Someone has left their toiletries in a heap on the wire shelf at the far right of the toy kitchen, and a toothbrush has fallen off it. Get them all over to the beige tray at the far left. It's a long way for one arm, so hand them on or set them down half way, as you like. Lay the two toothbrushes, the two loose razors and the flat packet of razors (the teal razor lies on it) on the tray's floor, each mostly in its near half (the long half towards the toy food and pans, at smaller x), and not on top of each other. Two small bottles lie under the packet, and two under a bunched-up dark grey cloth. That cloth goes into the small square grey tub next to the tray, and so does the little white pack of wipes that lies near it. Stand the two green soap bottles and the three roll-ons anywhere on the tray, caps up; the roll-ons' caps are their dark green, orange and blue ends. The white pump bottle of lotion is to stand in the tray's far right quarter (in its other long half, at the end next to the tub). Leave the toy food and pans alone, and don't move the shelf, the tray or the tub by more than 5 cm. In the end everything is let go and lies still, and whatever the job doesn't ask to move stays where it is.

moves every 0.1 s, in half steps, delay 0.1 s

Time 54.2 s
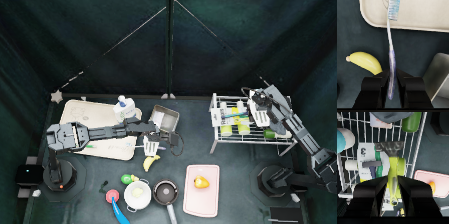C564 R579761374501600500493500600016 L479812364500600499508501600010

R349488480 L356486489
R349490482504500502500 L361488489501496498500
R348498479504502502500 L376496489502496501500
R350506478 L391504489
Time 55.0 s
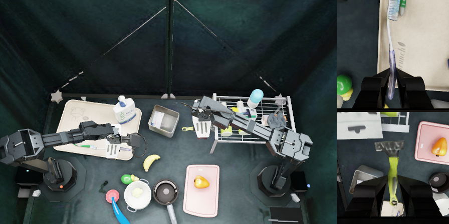C564 R528769367504600502498498600016 L443812361502600501505499600010

R411604489499506506500 L491538496
R421614491499506506500 L491540496498498505500
R440620493498504505500 L490540498498498505500
R453624492498504505500 L491538496498498505500
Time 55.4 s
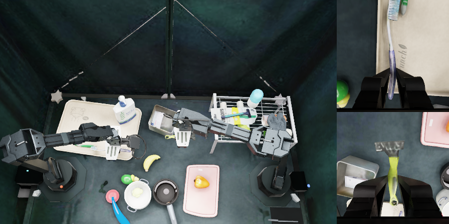C564 R513789366502600502502498600016 L443816361503600501505498600010

R466610492498504505500 L491536496498498505500
R476600490 L489536495498498505500
R484576491 L489530495497498507500
R491564492498502504500 L489522495497498507500
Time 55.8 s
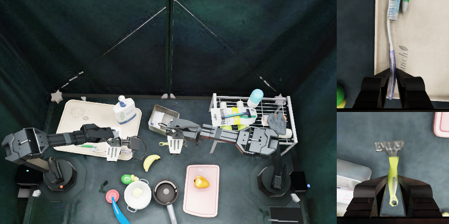C564 R507810366501600500505500600016 L443820361503600502505498600010

R495542491 L489516495498498505500
R497530492 L491514496
R497520492 L491514496498498505500
R499516493 L490514493496498505500
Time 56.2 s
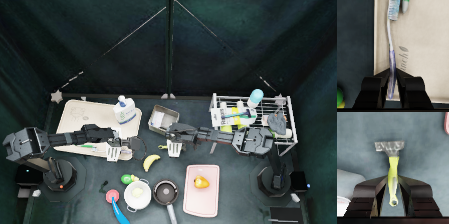C564 R507819365500600500506500600016 L443821361503600502505498600010

R498514495 L493510495
R496510494 L495506498
R499504493 L496504498
R499502493
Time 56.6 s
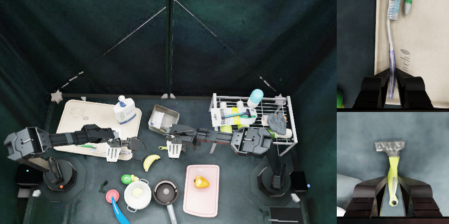C564 R507822365500600500506500600016 L442822361501600500504500600010

R501502492
R499500493
R499500493
R499500493
R501500494
R499500493
R501502492
R499500493
R501502492
R501500492
R501502494
R501502492
R499500493
R501500494
R499500493
R501502492
R499500493
R499500493500498500514 L499498502502500501516
R499500493500498500514 L500498500500500500516
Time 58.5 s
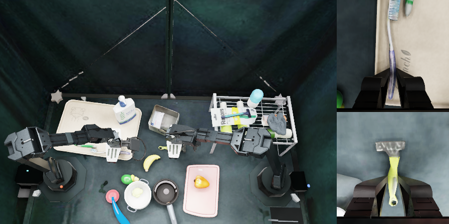C564 R506822366499600500506500600018 L442822361501600500504500600012

R501500492500500500510 L500500500500500500511
R499500487
R501502487
R499500487
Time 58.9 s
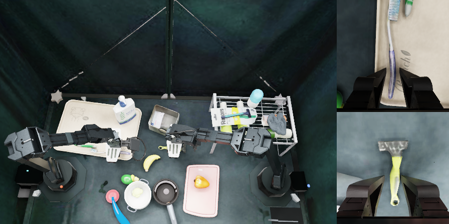C564 R506822366499600501506499600028 L442822361501600500504500600025

R499500487
R502502486
R502502486
R502478486 L500478500
R499454487 L503454499
R511414479498496499500 L541436501501502494500
R513374480 L578428501501502487500
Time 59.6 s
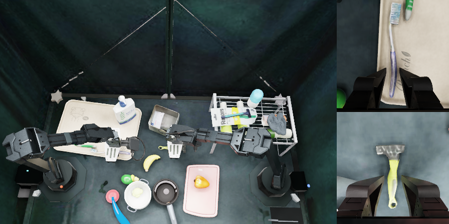C564 R508821365503600500506500600029 L441819361499600499504501600025

R529342478501494507500 L621446498501504483500
R548336475502492505500 L645470494501504483500
R566340490502490505500 L657482495501504483500
R579348504502486505500 L661486496501504483500
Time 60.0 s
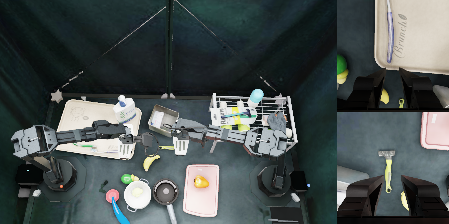C564 R515800362504600500503500600029 L460812361507600500505500600025

R591362531500486504500 L650488501503502484500
R600374551500488504500 L641492498502502486500
R607384560500490504500 L621494498501502487500
R610386559501490507500 L605494496500502489500
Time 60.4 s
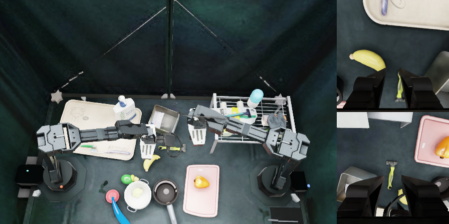C564 R530779366504600499493501600029 L485813361513599500506499600025

R616398555501490507500 L584492498501500492500
R623408554503490508500 L569492497501500492500
R621428549502492505500 L544488495501500494500
R616442544502492505500 L526484496501500494500
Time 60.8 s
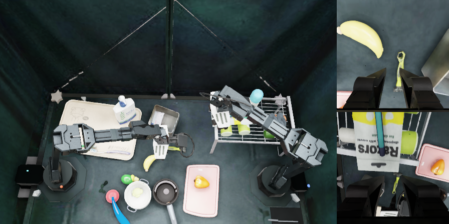C564 R550764377502600499486501599029 L497815362516599500506499600025

R602462536501494503500 L514482498
R589472530501494503500 L512482497
R568492519 L512482497
R552504512 L512482497
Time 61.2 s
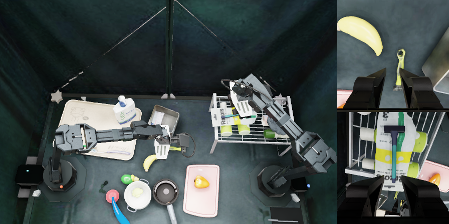C564 R567758384501600500482500598029 L498815362516599500506499600025

R528504506 L511484496
R513500501 L508486497
R505496498 L504490500
R505494498 L502492501
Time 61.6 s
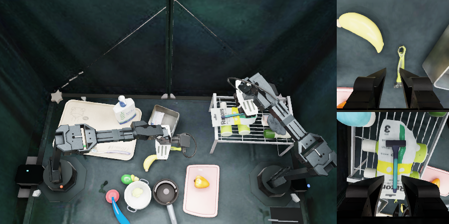C564 R572760385501600499482501598029 L499814361517599500506499600025

R503494497 L500492500
R503494497 L500492500
R503496499 L500492500
L500494500
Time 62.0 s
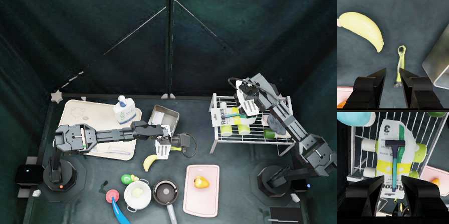C564 R572759385500600500481500598029 L499813361517598500506499600025

hold
hold
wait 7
R499520502 L513508510499502497505
R499538502 L527512523498504495505
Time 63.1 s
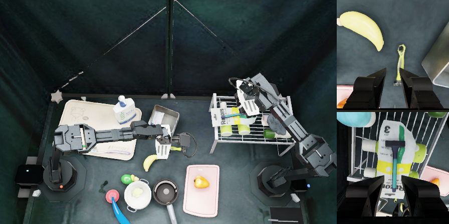C564 R572759385500600500481500598029 L500812361518598500506499600026

R498550499 L534528526498502495500
R501554498 L532546532496500498500
R501544498 L523550523
R499534497 L513548515
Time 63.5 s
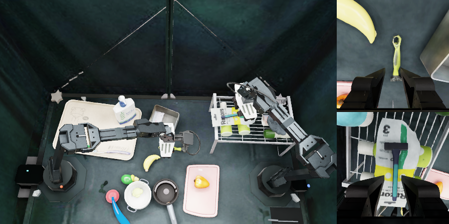C564 R572767385500600500481500598029 L505815364523597499507500600029

R501520498 L508540508
R501510498 L506538507
R499504497 L504536506
L504536506
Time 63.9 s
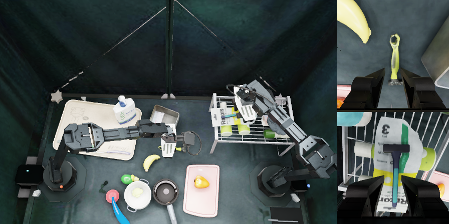C564 R572770385500600500481499598029 L507819365523597498507500600029

L502528505
R499504497 L500522504
L498518504
L498518504
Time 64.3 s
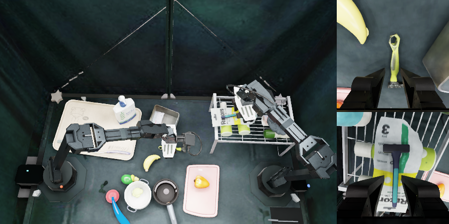C564 R572770385500600501481499598029 L507821365523597498507500600029

L498514504
L500506504
L500504504
hold
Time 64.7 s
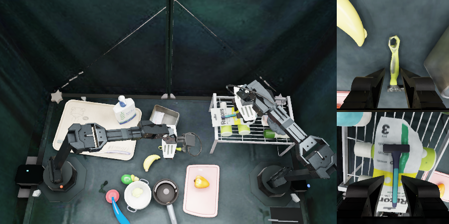C564 R572770385500600501481499598029 L507823365522598498507501600029

hold
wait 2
R502502501498498499494 L497500501500500500494
R502502501498498499494 L499500502500500500494
R500500500500498500488 L498500499500500500488
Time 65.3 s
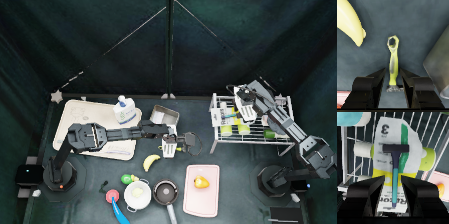C564 R572770385500600500481500598026 L507823365522598498507500600026

R499502502500498500488 L498500499500500500488
R499502502500498500488 L499500497500500500489
R499502502501500498491 L499500497500500500491
R499502502501500498493 L499500497500500500494
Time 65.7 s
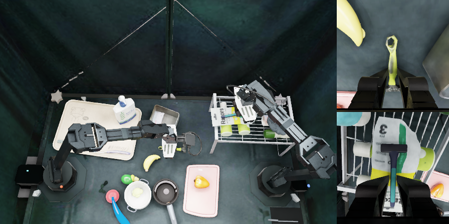C564 R572770385499600500481500598010 L507823366522598498507500600016

R499502502500500500495 L499500497500500500494
R501502503500500500495 L499500497500500500504
R501502503500500500495
R499502502500500500504
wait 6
R496482500 L496482500
R491462500 L491464500
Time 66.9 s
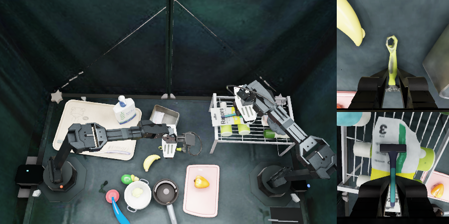C564 R572770385500600500481500598007 L507823366522598498507500600016

R456448491502502501500 L461444498500504500500
R419442480504504502500 L437424499501506498500
R380450460506504501500 L403426501503506497500
R362458452505506502500 L379436506503508497500
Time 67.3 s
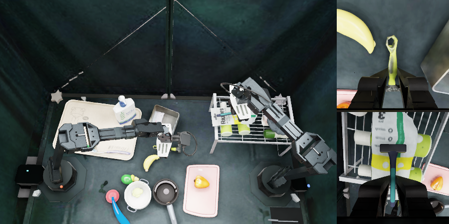C564 R564765383502600499484501599007 L499816364520598497510501599016

R352470448505506502500 L368446512503508497500
R352478450505508502500 L364452517503506497500
R356502454505508502500 L362460525503506499500
R363524453505508504500 L363462529503506499500
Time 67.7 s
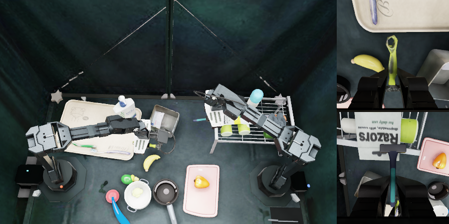C564 R539763375503600500491500600007 L475806365520598498516499599016

R379556458503510503500 L361472533501504498500
R392576461502510505500 L360478535501504498500
R413596468501510507500 L362490536500504500500
R427608472501508507500 L362500536499504502500
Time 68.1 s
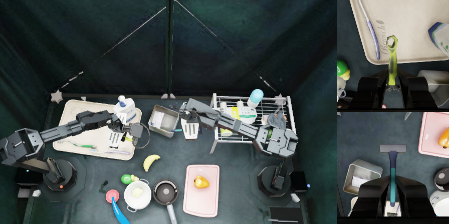C564 R519777368505600501498499600007 L450801371522598499521497598016

R443616480501508507500 L362514540499504502500
R453618482499506508500 L365522543497504503500
R467606486499506508500 L368530547495502502500
R473592488499504508500 L368536551493502501500
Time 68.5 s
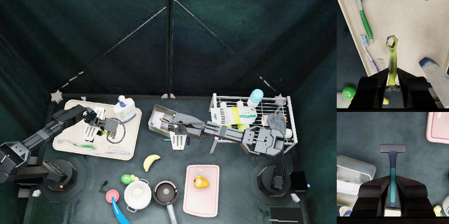C564 R510800366502600501503499600007 L426802378521598499527495596016

R481570489499504506500 L377536551493500501500
R485556489 L384538550493500501500
R489536491 L401540537491502500500
R491522490 L412540531492500499500
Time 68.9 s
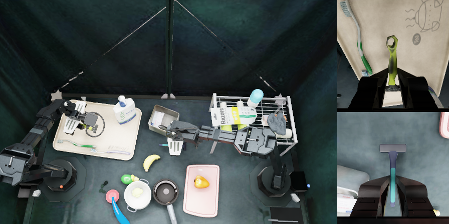C564 R508815366501600501505499600007 L404807387520598498529496595016

R493514490 L441548520492500499500
R493510490 L461552514493498497500
R491506492 L483548504492500499500
R491506492 L494542499494498499500
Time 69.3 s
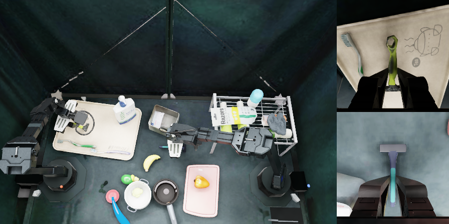C564 R508821366501600501505499600007 L393814391521598497530497595016

R492496492 L501536498
R493494490 L501534498495500498500
R493494490 L501534498495500498500
R495494491 L502534496494500499500
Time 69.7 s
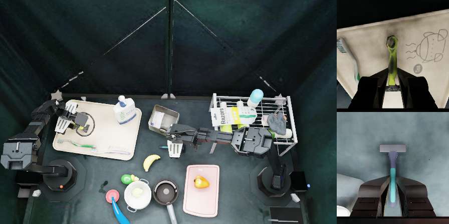C564 R507822366501600501505499600007 L393818391521598497530496595016

R495494491 L500526496494500499500
R495494491 L500516496494500499500
R496494489 L501512494492500499500
R493492490 L500512496492500499500
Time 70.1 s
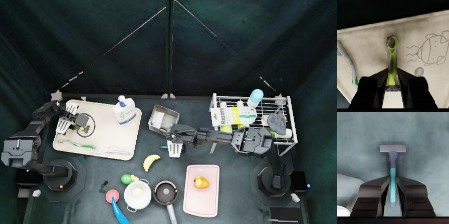C564 R507822366500600501505499600007 L393821391521598497530496595016

R493492490 L501512494494500499500
R496494489 L500510496
R496494489 L501506498
R495494491 L500504500
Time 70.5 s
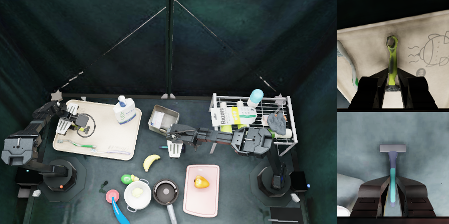C564 R507822366500600501505499600007 L393822391521598496530498595016

R495492491
R495492491
R495492491
R495492491
R495492491
R495492491499500502540 L499498502500500500514
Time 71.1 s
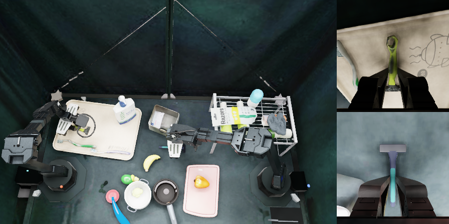C564 R507822366500600501505499600007 L393822390521598494530499595016

R495492491499500502540 L500498500500500500514
R495490491499500502536 L499498502500500500509
R496490494501500503516
R496490498501500503505
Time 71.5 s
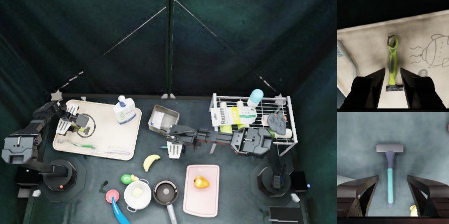C564 R507822365500600500505500600051 L393822390521598494530500595029

R497490501
R497490501
R497490501
R497492501
R497492501
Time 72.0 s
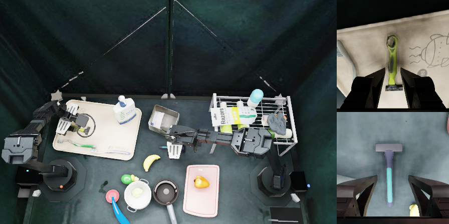C564 R507822364500600500505500600054 L393822390521598494530499595029

R498472499 L500480500
R500450500 L499458502
R512418483500490500500 L526436490
R521398468501482498500 L555424480501496503500
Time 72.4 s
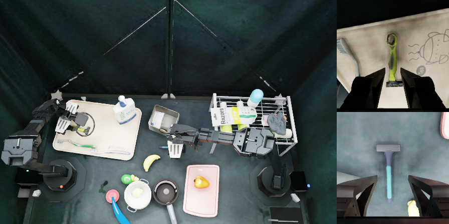C564 R508817364501600500505500600054 L393818390521597493530500596029

R542386449500470496500 L591434457501498507500
R560386439500464491500 L613446442500500509500
R582392442500460489500 L620456430501500507500
R596404450499458488500 L619462428501500507500
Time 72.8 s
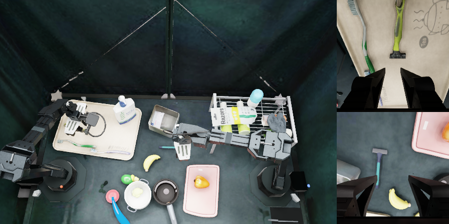C564 R516797355504600500488500599054 L408808383517598493525503597029

R610412474498456490500 L622466431504498506500
R620420496498456490500 L625468435504498506500
R624430526499456493500 L632472444506498507500
R627440549498458495500 L635480450506496507500
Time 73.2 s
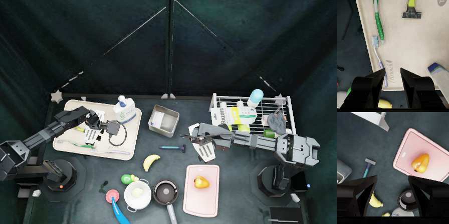C564 R535779349507600501459502591054 L430802371513599494521503598029

R629450563499460497500 L639490458505496504500
R630458566499460497500 L642498464506494501500
R629466565500462496500 L646506477506494496500
R629470563501460494500 L649514480505494493500
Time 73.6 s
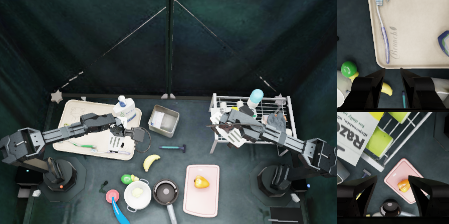C564 R558768359505600504434501576054 L454801364509599496517502599029

R626480562503462493500 L647520488503492493500
R619486561503466493500 L646522492504492491500
R614494563503468493500 L632522497503494488500
R612500562503470493500 L623520497503496488500
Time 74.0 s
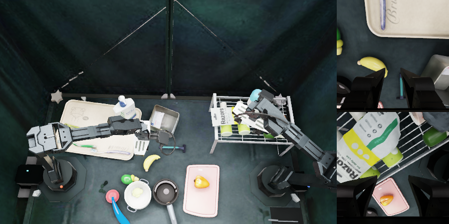C564 R580762368505599509417499556054 L478806363512599498511501599029

R609504561505472493500 L606516498503496488500
R605506559507472494500 L593510497503496488500
R597506553505474493500 L573504497502496490500
R588508549504478495500 L560498498502496490500
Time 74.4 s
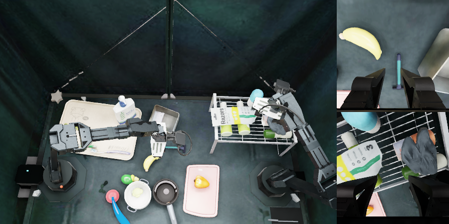C564 R599760377505599515407499537054 L495812363516599499508500600029

R573512543503482497500 L539492495501498492500
R564514539502484496500 L524488495503500493500
R548522534502488496500 L515484496502500495500
R537528529499492497500 L511484494
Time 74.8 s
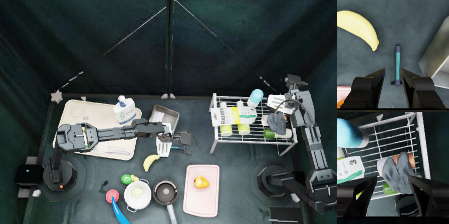C564 R612760383505598521403500525054 L500813364517599499507499600029

R523524523 L509482495502502495500
R512520518 L509482495502502495500
R505518513 L507486494
R505516513 L505486498
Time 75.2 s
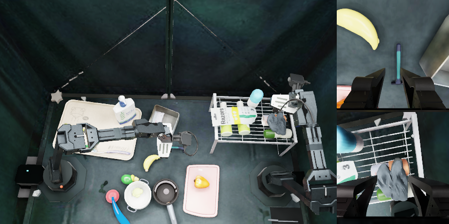C564 R615761384505597523403500522054 L501813363518598500507499600029

R503516512 L504486500
R503514512 L502486501
R502510510 L502488501
R503506508 L500492500
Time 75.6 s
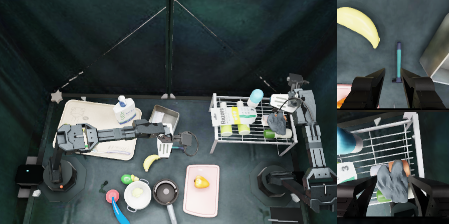C564 R615763385505598521402500522054 L501812363519598500508499600029

R502502505
hold
hold
hold
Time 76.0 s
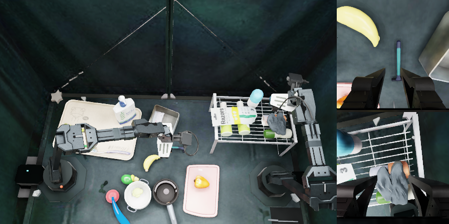C564 R616763386505598520402501522054 L502811363519598500508498600029

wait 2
R498516504 L512510507498494499500
R498534510 L525516518497490497500
R499542508 L532532523497488497500
R499544506 L531548524496490500500
R498536504 L520552520497492503500
